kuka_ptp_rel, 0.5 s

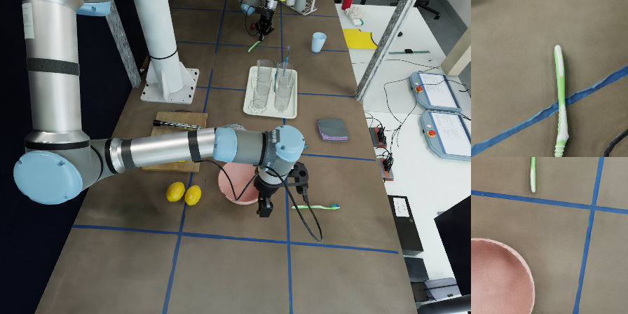R joints 85 -90 102 -105 136 -6, 456 -745 219, -13 3 -99, 12 -99 -5, 88. L joints -53 -104 -70 -147 -148 57, 466 452 17, -21 -37 -91, -87 49 0, 6. Camera 403 -1121 985, -3 57 -82, 100 7 1

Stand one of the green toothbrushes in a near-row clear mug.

R: GRIP(87.6)
L: PTP_REL {A1 -1.73, A2 4.25, A3 -15.53, A4 12.68, A5 2.49, A6 7.03}
L: GRIP(0.0)
